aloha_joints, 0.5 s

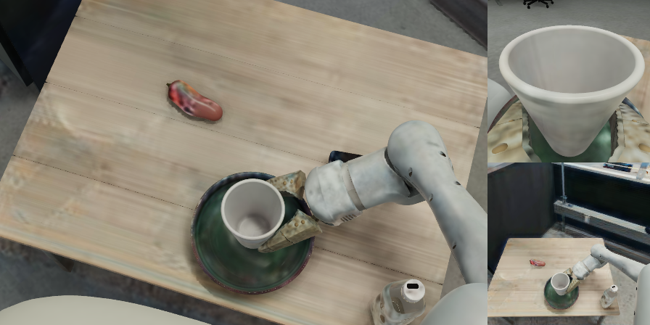R joints -18 67 49 68 21 79 -111, 468 12 95, -44 81 -39, 88 48 0, 83. Camera 128 -57 1289, 34 9 -94, 26 -96 0
[-0.312, 1.177, 0.863, 1.180, 0.373, 1.381, -1.934, 0.51]

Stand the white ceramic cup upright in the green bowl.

[-0.315, 1.205, 0.862, 1.167, 0.376, 1.382, -1.948, 0.26]
